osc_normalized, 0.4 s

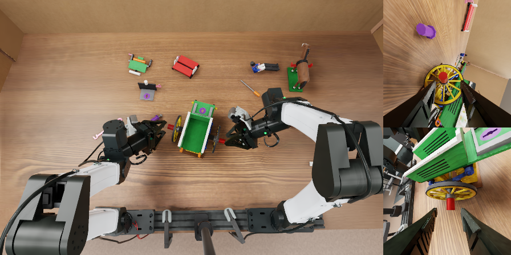R 259 -102 75, -14 79 -60, 82 -24 -51, 45. L 301 124 78, 58 -68 -44, 48 -15 87, 46. Camera 59 26 791, 32 0 -95, -2 -100 0

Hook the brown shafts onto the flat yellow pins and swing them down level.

[0.000, -0.002, -0.007, 0.005, -0.003, 0.002, 0.01, -0.003, 0.000, -0.002, -0.010, 0.006, 0.006, 0.00]
